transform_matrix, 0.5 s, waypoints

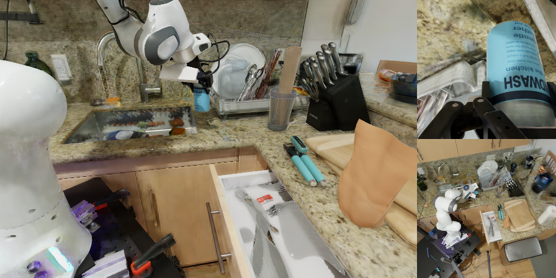R 590 171 307, 54 18 -82, -34 94 -1, 61. Camera 39 -431 515, 62 63 -46, 71 -70 -1
matrix: -0.774 -0.335 0.536 0.590 -0.281 0.942 0.183 0.171 -0.567 -0.009 -0.824 0.307; gripper: 0.061

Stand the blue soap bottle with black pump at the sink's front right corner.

matrix: -0.785 -0.223 0.577 0.505 -0.177 0.975 0.137 0.100 -0.593 0.005 -0.805 0.299; gripper: 0.021
